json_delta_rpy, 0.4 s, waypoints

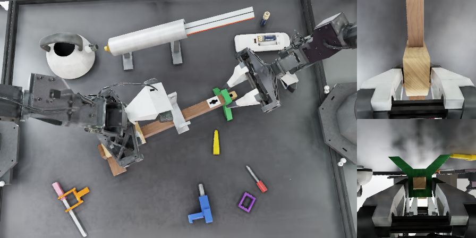R 78 -140 52, -27 80 -54, -95 -32 0, 34. L -7 94 89, 4 -11 -99, -94 -34 0, 30. Camera -164 -5 782, 26 -2 -97, -7 -100 0

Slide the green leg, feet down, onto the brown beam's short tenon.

{"right": {"position": {"x": -1.4, "y": 1.4, "z": 1.3}, "rotation": {"roll": 0.5, "pitch": 0.4, "yaw": 0.0}, "grip": 0.79}, "left": {"position": {"x": 0.2, "y": -1.9, "z": 0.2}, "rotation": {"roll": -0.5, "pitch": -0.1, "yaw": -0.1}, "grip": 0.31}}
